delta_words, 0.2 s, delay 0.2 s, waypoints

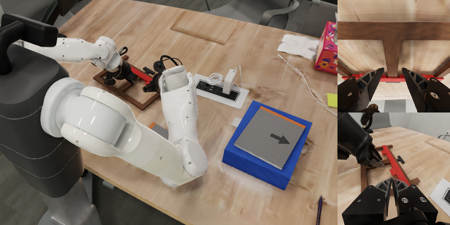R -55 932 987, -35 65 67, 89 0 46, 0. L -155 982 1076, 32 87 38, -77 0 64, 46. Camera 1009, 0 74 67, 100 0 0

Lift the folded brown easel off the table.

R right 0 L right 4 down 10 away 2 tipaway 0 close 1
